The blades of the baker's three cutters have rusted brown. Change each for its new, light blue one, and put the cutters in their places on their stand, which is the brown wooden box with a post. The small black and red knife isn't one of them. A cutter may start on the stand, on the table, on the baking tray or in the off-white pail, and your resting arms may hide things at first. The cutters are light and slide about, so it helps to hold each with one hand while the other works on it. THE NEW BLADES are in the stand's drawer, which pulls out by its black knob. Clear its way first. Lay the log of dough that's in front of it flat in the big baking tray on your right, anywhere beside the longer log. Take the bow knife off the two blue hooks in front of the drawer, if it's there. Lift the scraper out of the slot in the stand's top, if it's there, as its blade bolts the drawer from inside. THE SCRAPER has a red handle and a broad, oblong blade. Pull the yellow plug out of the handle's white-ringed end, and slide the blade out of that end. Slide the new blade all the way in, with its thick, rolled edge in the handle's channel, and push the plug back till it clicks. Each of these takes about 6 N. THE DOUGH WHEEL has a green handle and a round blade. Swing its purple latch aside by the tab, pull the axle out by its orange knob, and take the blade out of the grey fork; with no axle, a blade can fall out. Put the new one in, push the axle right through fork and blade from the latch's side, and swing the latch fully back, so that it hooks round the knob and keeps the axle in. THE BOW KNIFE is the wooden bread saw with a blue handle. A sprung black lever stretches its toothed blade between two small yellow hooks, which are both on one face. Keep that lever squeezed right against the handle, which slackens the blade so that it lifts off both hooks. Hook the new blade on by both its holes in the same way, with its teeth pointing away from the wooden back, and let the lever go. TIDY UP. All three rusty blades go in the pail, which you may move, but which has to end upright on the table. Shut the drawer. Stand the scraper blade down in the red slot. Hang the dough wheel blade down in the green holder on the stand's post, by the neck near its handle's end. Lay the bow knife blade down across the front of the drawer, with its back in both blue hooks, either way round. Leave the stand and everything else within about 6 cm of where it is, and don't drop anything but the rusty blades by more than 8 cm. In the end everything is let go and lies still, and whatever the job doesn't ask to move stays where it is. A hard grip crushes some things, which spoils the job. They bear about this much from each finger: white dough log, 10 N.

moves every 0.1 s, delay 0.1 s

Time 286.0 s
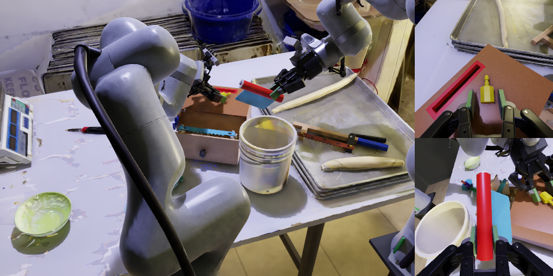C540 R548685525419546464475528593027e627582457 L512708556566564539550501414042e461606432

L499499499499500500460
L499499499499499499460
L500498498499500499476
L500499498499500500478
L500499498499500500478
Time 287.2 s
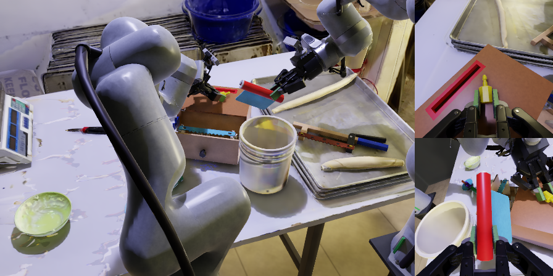C540 R548685525419546464475528593027e628582456 L511708556566564539551499414023e461605431

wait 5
L500489499
L500477499
L500464499
L500455499
L499453495501501501490
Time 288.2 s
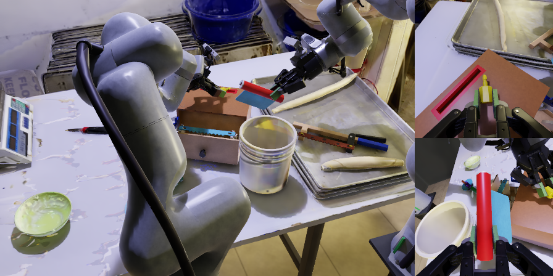C540 R548685525419546464475528593027e628582456 L512700557566564538551499414023e463601429

L497455492502502503490
L494456478506507509490
L491456466509512514490
L485454448512519520490
L481453435515524526490
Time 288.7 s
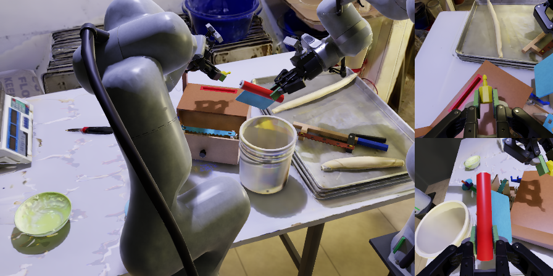C540 R548685525419546464475528593027e628582456 L511684553563568537544508411023e468591421

L481456426516527529490
L483460423516529531490
L494471430514527529490
L504479440512525526490
L511490460509518517490
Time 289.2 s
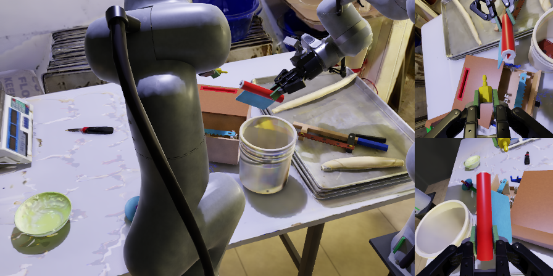C540 R548685525419546464475528593027e628582456 L507667527547583531501534406022e485575398

L513497477506512510490
L515504492505507503490
L518507502504505499490
L515505507504504497490
L512502510504503497490
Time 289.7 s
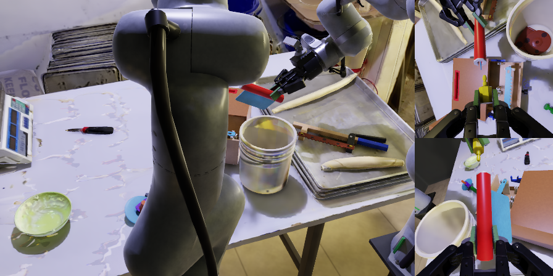C540 R548685525419546464475528593027e628582456 L511668519540587528490535407022e495572389

L509500511504503497490
L508499511504503497490
L508499511504503497490
L508499511504503497490
L508499511504502497490
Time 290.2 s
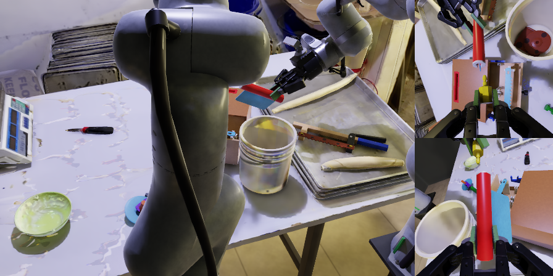C540 R548685525419546464475528593027e628582456 L511668520540587529489536407022e495572389

L507498509503501496490
L505498507502501497490
L502497504
L501497503
L500497501
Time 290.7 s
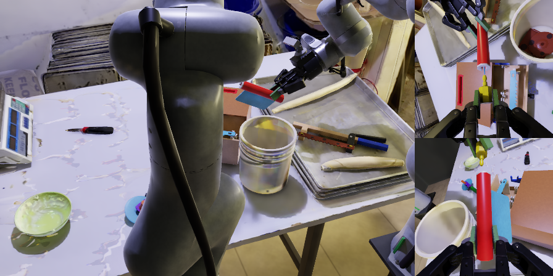C540 R548685525419546464475528593027e628582456 L513669522543585530488539409022e494572391

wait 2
L500500498
L500500498
L500500498
L500500498
L499500498
L499500498
L499500498
L501503499500499501490
L503505499500499503490
L504507500500499504490
L504510501500498505490
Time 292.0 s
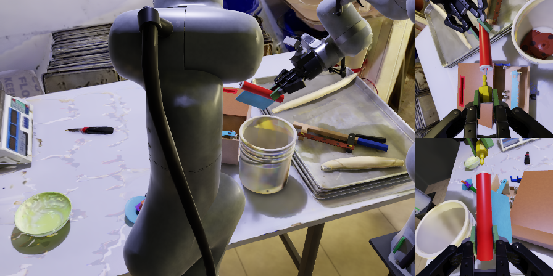C540 R548685525419546464475528593027e628582456 L514668523543585531488539409022e494573391

L501510501499498505490
L499509500499498504490
L497507501499498503490
L496507501499498503490
L496507501499498503490
